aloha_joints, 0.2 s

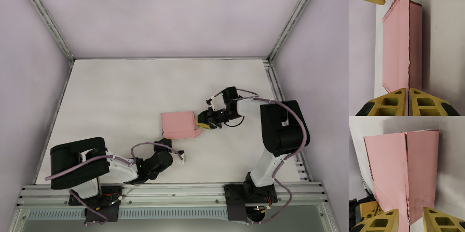R joints 10 104 53 -26 -53 15, 297 -118 52, -1 82 -58, 0 -58 -82, 21. L joints -72 97 23 39 -43 52, 213 15 53, 83 -37 -42, -46 -4 -89, 1. Camera -112 -3 852, 49 -1 -87, -1 -100 0
[-1.261, 1.698, 0.409, 0.687, -0.752, 0.900, 0.02, 0.168, 1.823, 0.930, -0.462, -0.932, 0.260, 0.23]

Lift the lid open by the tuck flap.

[-1.261, 1.698, 0.409, 0.687, -0.752, 0.900, 0.00, 0.168, 1.842, 0.937, -0.415, -0.926, 0.304, 0.23]
